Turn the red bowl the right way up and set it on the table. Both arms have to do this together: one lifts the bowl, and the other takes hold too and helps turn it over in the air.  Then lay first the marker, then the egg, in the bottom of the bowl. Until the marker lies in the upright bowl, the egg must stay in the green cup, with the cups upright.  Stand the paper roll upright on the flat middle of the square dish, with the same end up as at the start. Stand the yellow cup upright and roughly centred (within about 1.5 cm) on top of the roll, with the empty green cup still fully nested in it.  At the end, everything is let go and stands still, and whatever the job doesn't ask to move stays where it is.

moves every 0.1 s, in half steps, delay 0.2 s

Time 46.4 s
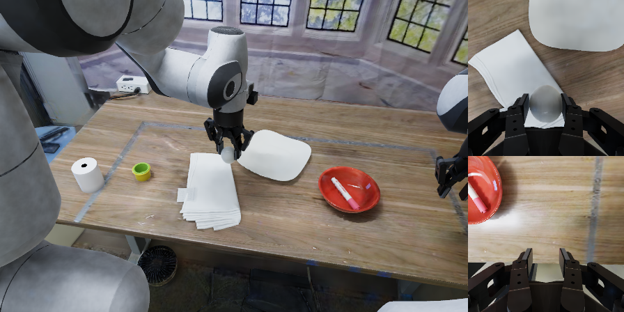C542 R618630361500600500599500484036e571508269 L498643407499600501588501453041e453515320

L682512500498542498490
L684512500496542498490
L686510500496540498490
L688510502496540496490
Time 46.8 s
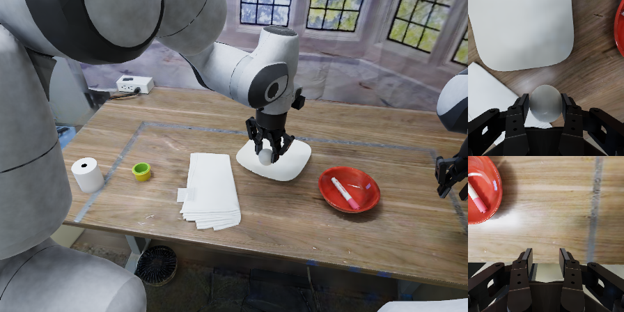C542 R618630361500600500599500484036e571508269 L523642404498600501576502435041e459518325

L690512502496542496490
L692512502496544496490
L690512502496544496490
L688512502494544496490
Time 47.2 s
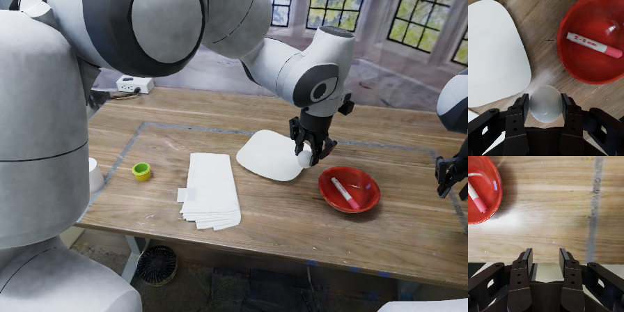C542 R618630361500600500599500484036e571508269 L549641401498600502561503421041e469525331

L674528503494540496490
L663544505494538496490
L623576507494528494490
L587602509494522494490
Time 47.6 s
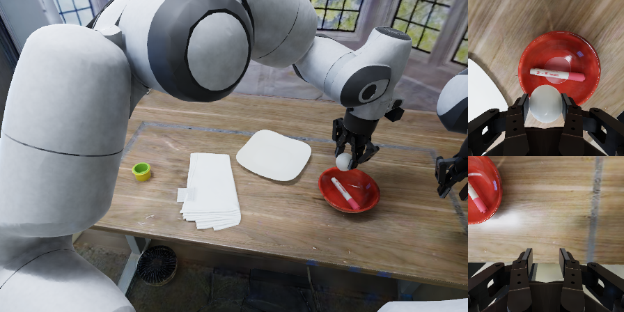C542 R618630361500600500599500484036e571508269 L574641397497600502544503410041e481535336

L547610512494514496490
L525606515496508494490
L519588517498506492490
L517574515500504492490
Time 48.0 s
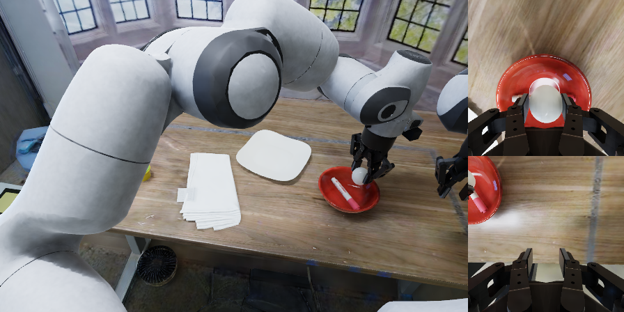C542 R618630361500600500599500484036e571508269 L584653395496600500535502406041e489547340

L517556513500504492490
L519544511502504492490
L521528509502504492490
L523518509502504492490
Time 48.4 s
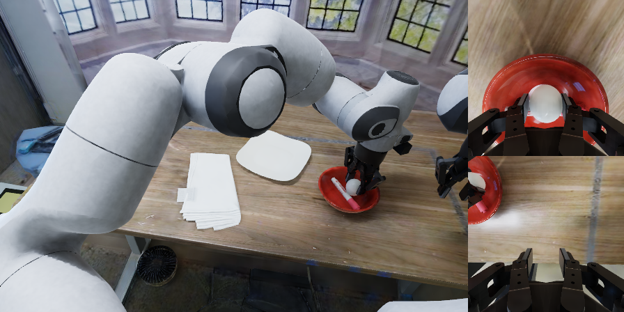C542 R618630361500600500599500484036e571508269 L583664396496600499535501406041e491552342

L523510509500504492490
L521508509500504492490
L521508511500504492490
L521508511500504492490
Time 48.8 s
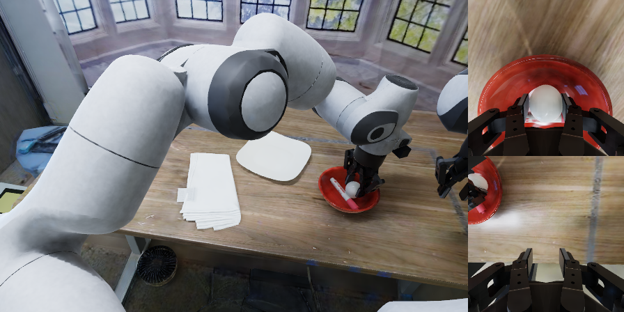C542 R618630361500600500599500484036e571508269 L583666396496600500535501406041e492553342

L517510509500502492490
L512510505500502494490
L506506502
hold
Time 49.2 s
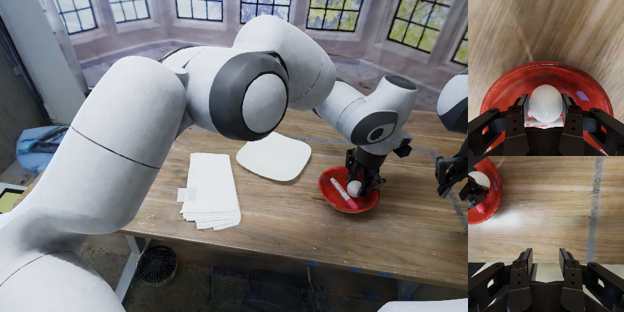C542 R618630361500600500599500484036e571508269 L585666397498600501533501406041e492554342

hold
hold
hold
hold
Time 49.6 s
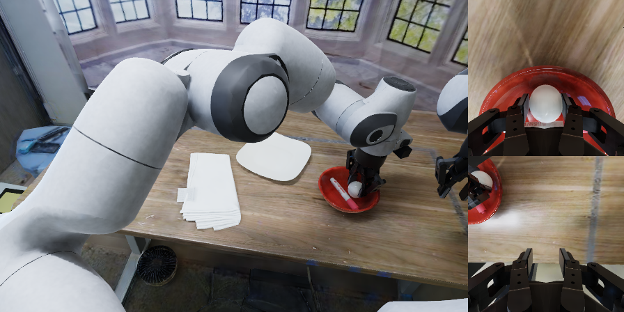C542 R618630361500600500599500484036e571508269 L586667397499600501533501406041e492555343

L500498496
L500498496
L500498496
L500498496
L500498496
hold
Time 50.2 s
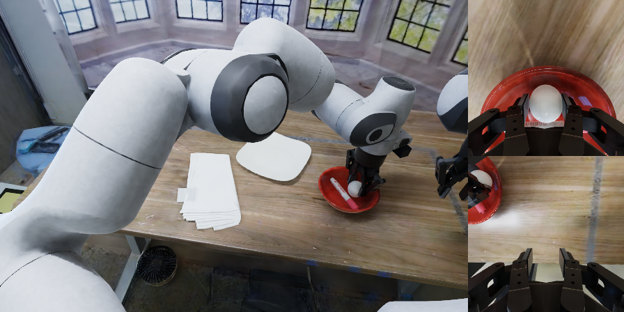C542 R618630361500600500599500484036e571508269 L585667398500600500533501406041e492555343

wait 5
L498500498498500500520
L498498498498500500520
L498498498500500500520
L496500498500500502514
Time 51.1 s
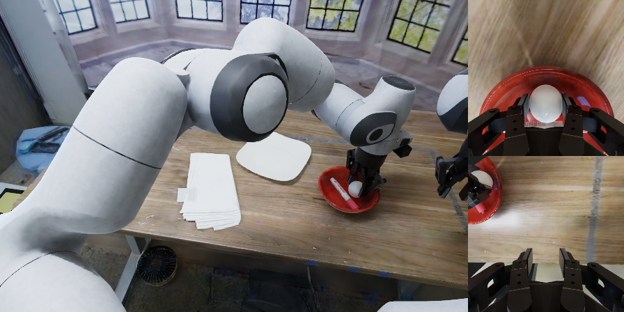C542 R618630361500600500599500484036e571508269 L586667397500600500533500406044e492554343

L498480498500500502505
L498462498
L488424499
L478390501500496502500
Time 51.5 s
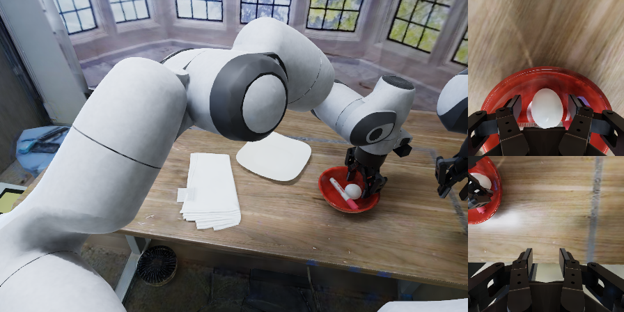C542 R618630361500600500599500484036e571508269 L586666397500600500533500406060e491554343

L430390504500488502500
L384404504500480504500
L336440501500472504500
L308470498500466504500
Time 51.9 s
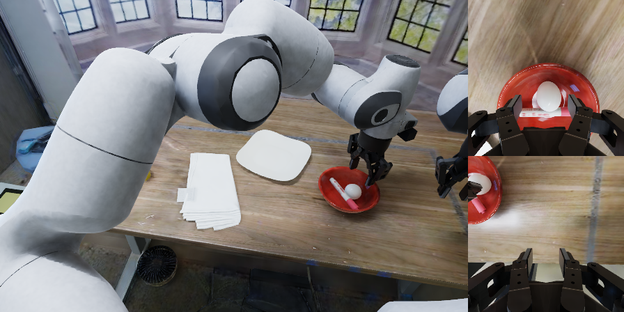C542 R618630361500600500599500484036e571508269 L584653399502600500536499407060e488547341

L298490497500464504500
L295496493502462502500
L299494493504460502500
L303490493506460502500
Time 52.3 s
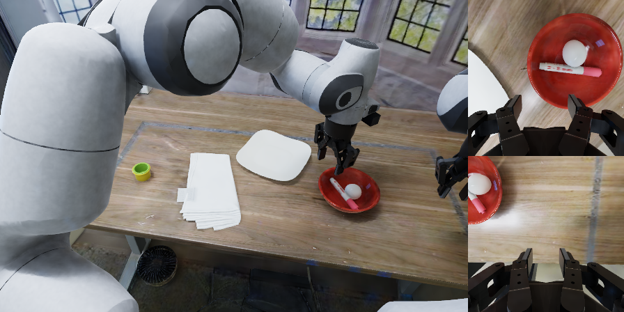C542 R618630361500600500599500484036e571508269 L559648402500600498549498413060e475533337

L307486494506460502500
L311486494506460500500
L314486496506460500500
L314486498506462500500
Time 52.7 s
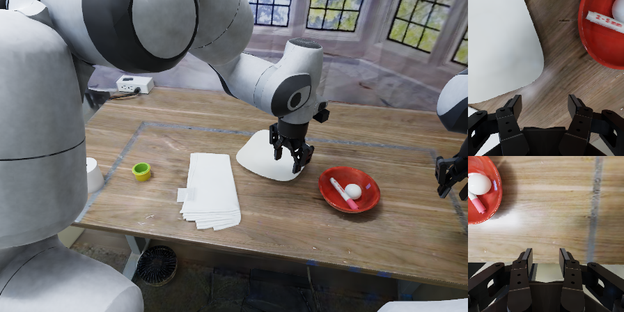C542 R618630361500600500599500484036e571508269 L531649403499600497564498423060e464523331

L316486500504462500500
L318486502504464500500
L322486504506464498500
L324486503506466498500
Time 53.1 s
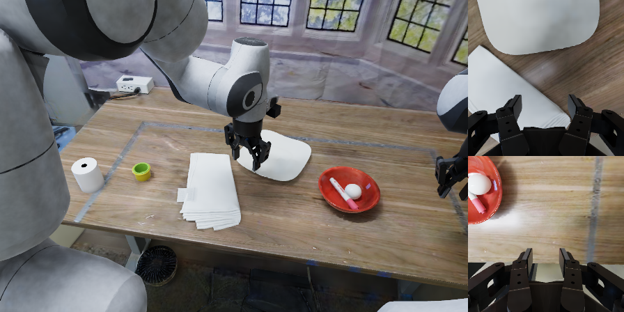C542 R618630361500600500599500484036e571508269 L503648404499600497578499437060e455517323

L324488503506466498500
L326488503504466500500
L326488505504464500500
L328488509504464500500
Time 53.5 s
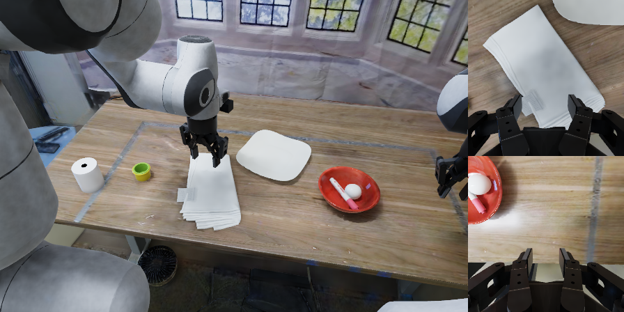C542 R618630361500600500599500484036e571508269 L475647406499600498588499453060e448513318

L330490511506466500500
L330490511506466500500
L330492511504466500500
L330492513504466498500
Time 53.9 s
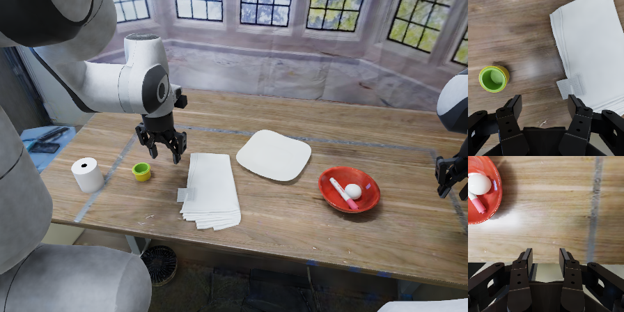C542 R618630361500600500599500484036e571508269 L447647407499600498595500470060e443512315

L331492517504466500500
L329492523504466500500
L331496529502466500500
L333500531500466500500
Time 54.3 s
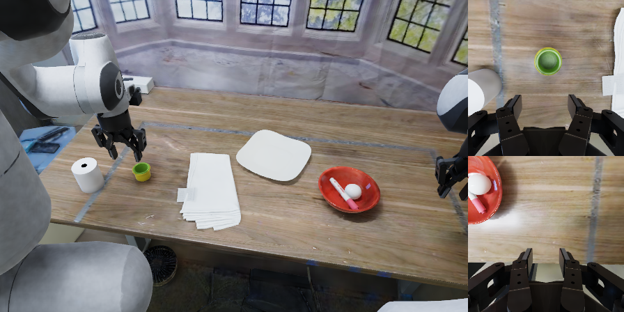C542 R618630361500600500599500484036e571508269 L420645407500600499599500488060e437512315

L357516530498472500500
L379530529496476500500
L425542526496486500500
L457550524496492500500
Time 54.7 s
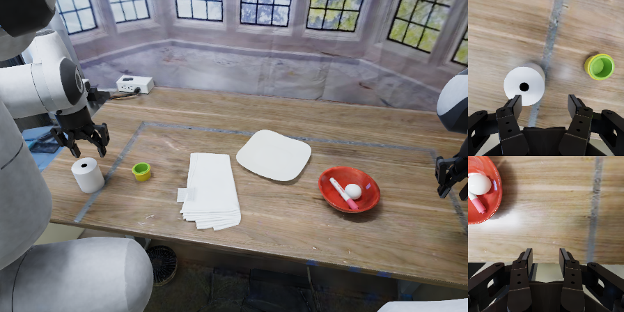C542 R618630361500600500599500484036e571508269 L396644408500600501600500504060e432514318

L481540523
L487526523
L489512523
L489504523
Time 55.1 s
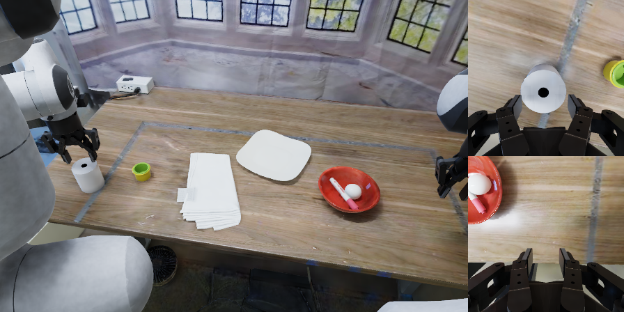C542 R618630361500600500599500484036e571508269 L390650408501600499600499509060e430517324

L491502521
L491502521
L493504516
L495506512
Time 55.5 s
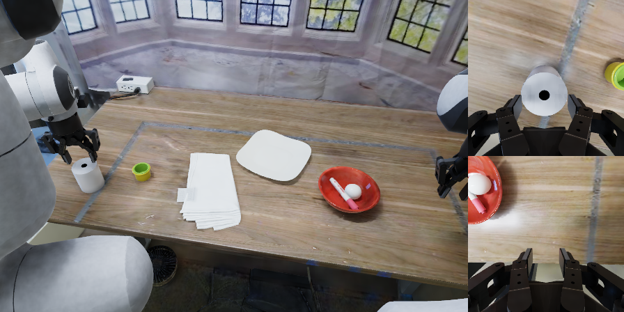C542 R618630361500600500599500484036e571508269 L390650409501600499600500509060e430517325

L496506506
L498504502
hold
hold
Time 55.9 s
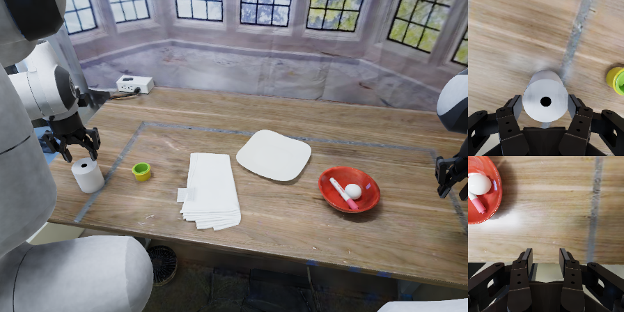C542 R618630361500600500599500484036e571508269 L389651411500600500600500509060e430518327

L500496498
L500496498
L500496498
L502496498
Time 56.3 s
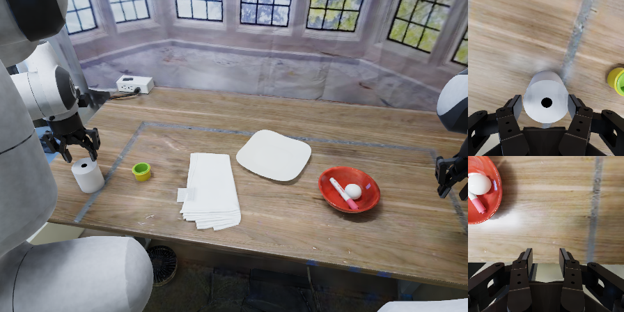C542 R618630361500600500599500484036e571508269 L389651412500600500600500509060e430518327

L502496498
L502496498
L502496498
L502496498
L502496498
L502496498
L502498498
L502498498
L502498496
L502500496
L502500496
L502500496
L502500496
L502500496500500498525
L502500496500500498525
L503512490500500500523
L505526486500500500515
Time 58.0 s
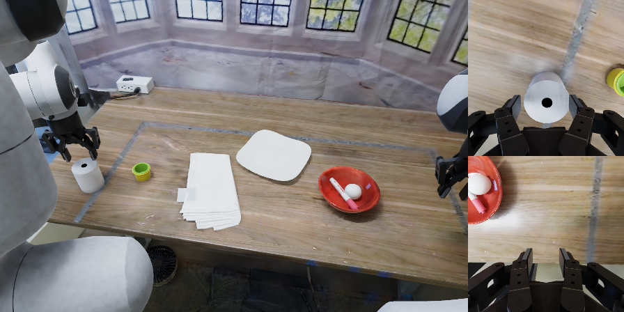C542 R618630361500600500599500484036e571508269 L389651412500600500600500509066e430518327

L505540486500500500506
L503552490
L500556498
L496558506
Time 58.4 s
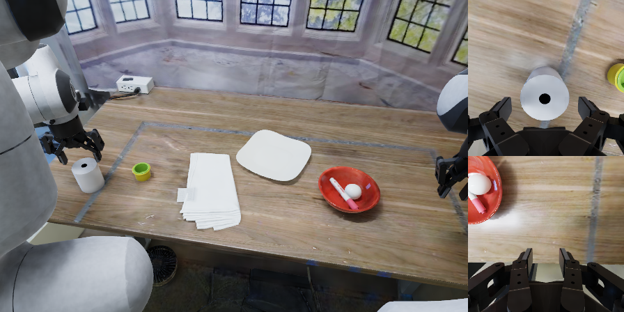C542 R618630361500600500599500484036e571508269 L390654409501600499600499510085e430518327

L497552512
L495546514
L497536516
L495526516
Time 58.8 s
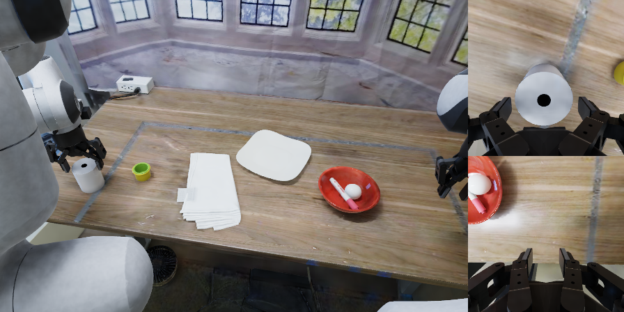C542 R618630361500600500599500484036e571508269 L390659407501600499600499510085e429520330

L495520516
L495516516
L495514516
L495514516
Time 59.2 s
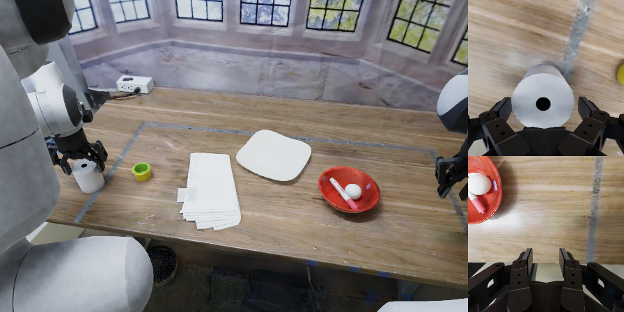C542 R618630361500600500599500484036e571508269 L390661407501600499600499510085e429521331

L495514514
L495512510
L492508508
L494502506
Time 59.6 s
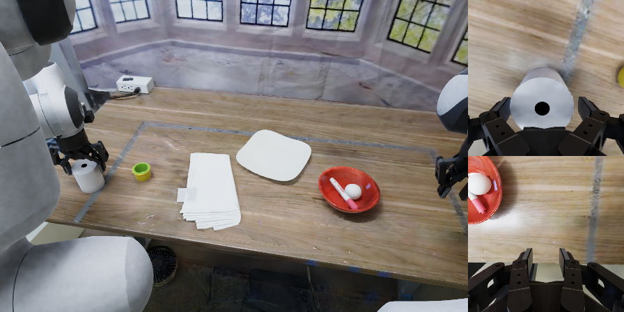C542 R618630361500600500599500484036e571508269 L390662408500600500600500509085e429521332

L496498504
L500496502
hold
L502498498
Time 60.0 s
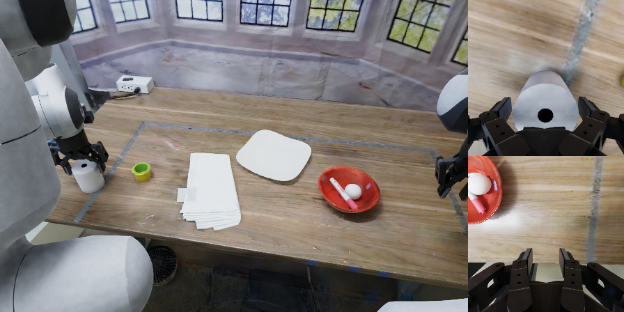C542 R618630361500600500599500484036e571508269 L389663410500600500600500510085e428522334

L502498496
L502498496
L502498496
L502498496
L502498496
L502498496
L502498496
L502498496
L502498496
L502498496
L502498496
L502498496500500500460
L502496498500500500460
L502496498500500500460
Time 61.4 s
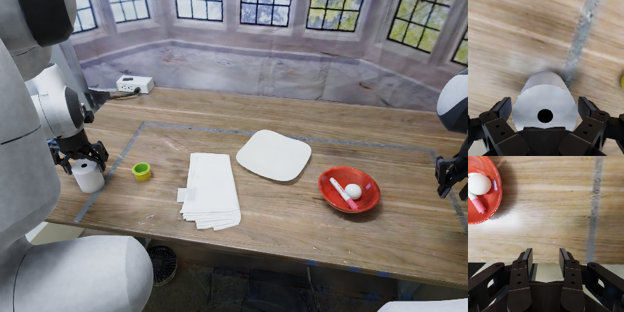C542 R618630361500600500599500484036e571508269 L389663410500600500600500509084e428522334

L502496498500500500460
L500498498500500500460
L500498498500500500460
L500478498500500500460
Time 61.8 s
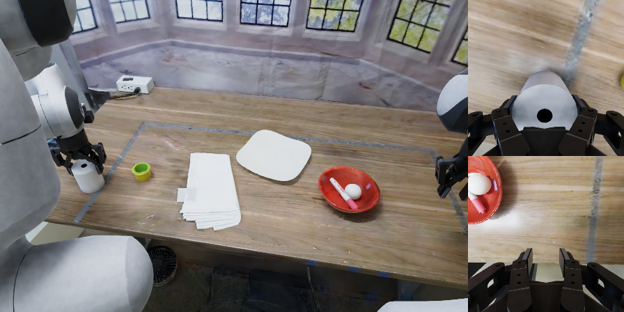C542 R618630361500600500599500484036e571508269 L390663410500600500600500509067e428522333

L500458498
L510422501
L518388505
L565394515
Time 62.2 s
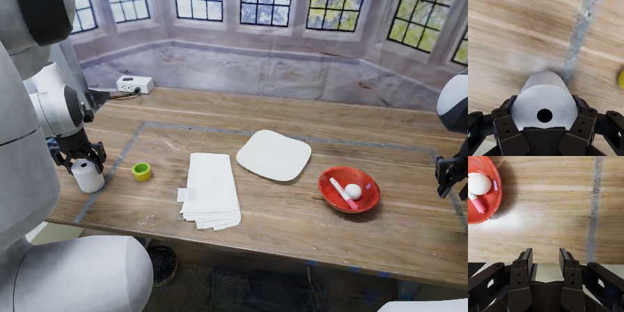C542 R618630361500600500599500484036e571508269 L390661409501600499600499509067e429521332

L607410524
L648448530
L670478533
L676496535
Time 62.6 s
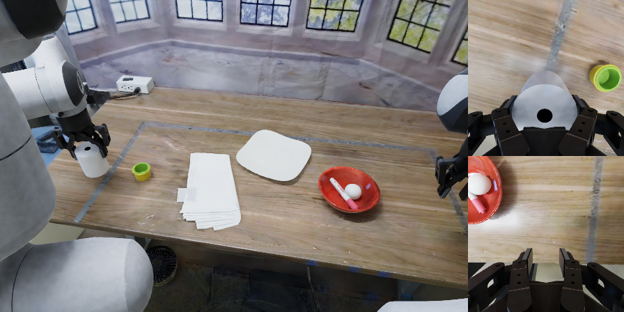C542 R618630361500600500599500484036e571508269 L400647412502600500600498509067e432516324

L670502535
L664500539500498506490
L660500541500496506490
L659500548500496506490
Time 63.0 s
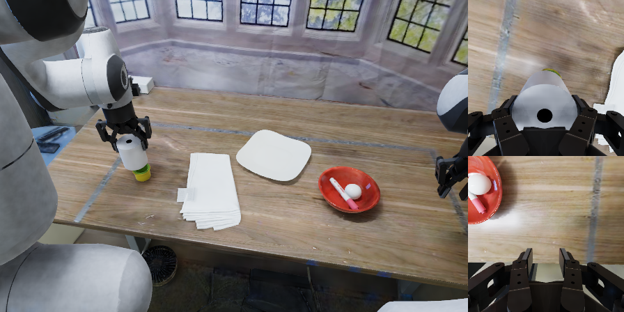C542 R618630361500600500599500484036e571508269 L428646417502600499600498508067e439515322

L659502556500496506490
L660504562500498506490
L662508567
L666512569
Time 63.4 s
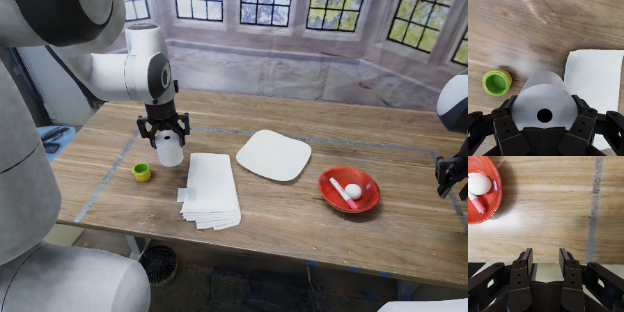C542 R618630361500600500599500484036e571508269 L454645420502600500600498508067e445516323

L668512569500496504490
L670514571500496504490
L670514571500496506490
L668514573500496506490
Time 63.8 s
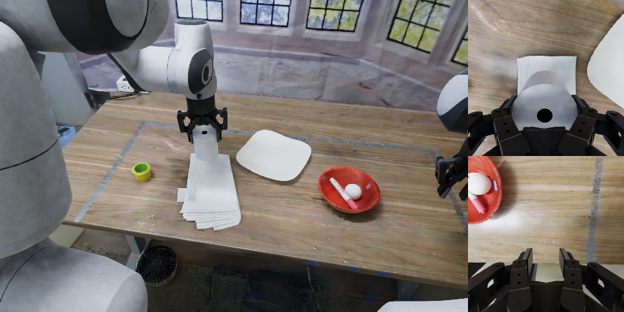C542 R618630361500600500599500484036e571508269 L480645425502600500600498508067e452519329

L666516573500496506490
L658516572500496506490
L650516570502496506490
L634524565502496506490
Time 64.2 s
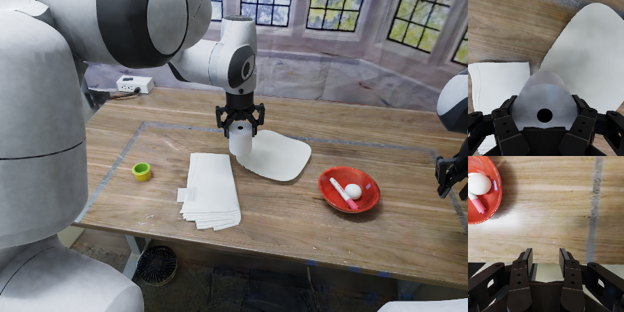C542 R618630361500600500599500484036e571508269 L506645430502600499600498508067e461525336

L621532562502496506490
L587556551502496506490
L560576541502496504490
L532582532502496504490
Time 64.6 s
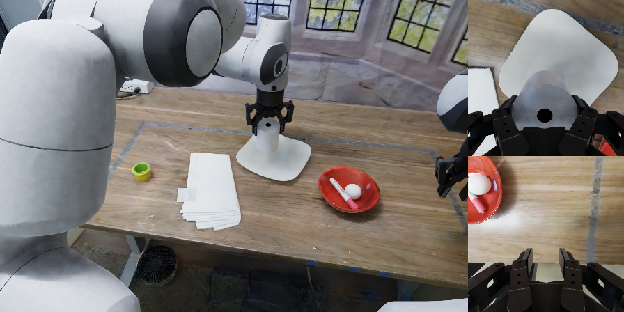C542 R618630361500600500599500484036e571508269 L525647435502600499600498508067e469534342

L515580527504496504490
L511564527506496504490
L509550528506496502490
L509530528508498502490
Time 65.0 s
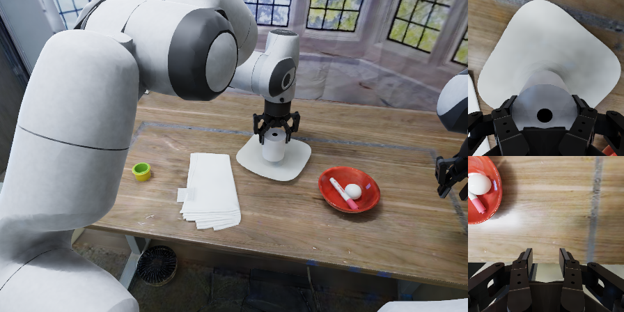C542 R618630361500600500599500484036e571508269 L529657435501600496600499508067e473540346

L512518529508498502490
L512510529508498502490
L512508529508498502490
L509508528508498502490
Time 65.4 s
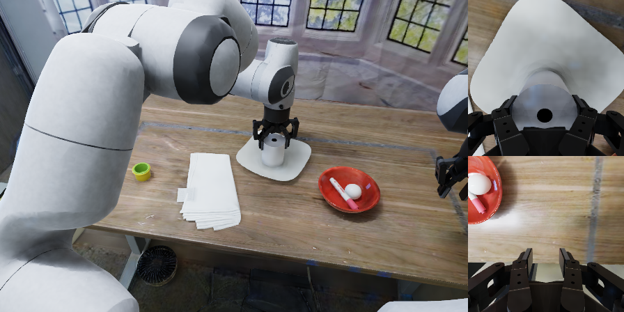C542 R618630361500600500599500484036e571508269 L529661435501600496600499508067e474543348

L509510528508498502490
L509510524506498502490
L507510516
L505506510
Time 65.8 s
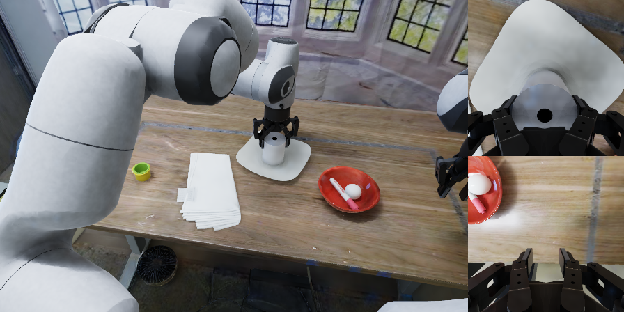C542 R618630361500600500599500484036e571508269 L530661437501600498600499508067e474543348

L504502504
hold
hold
hold
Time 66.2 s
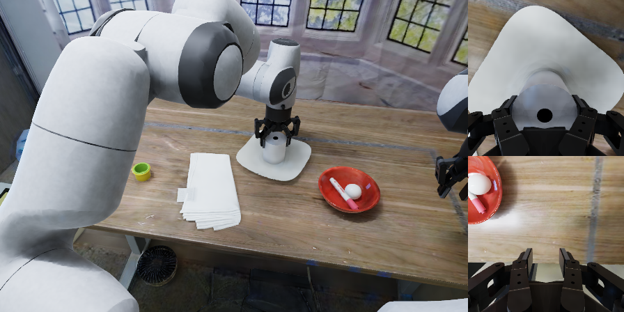C542 R618630361500600500599500484036e571508269 L531662439501600500600500509067e475545349

hold
hold
hold
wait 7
L500500496
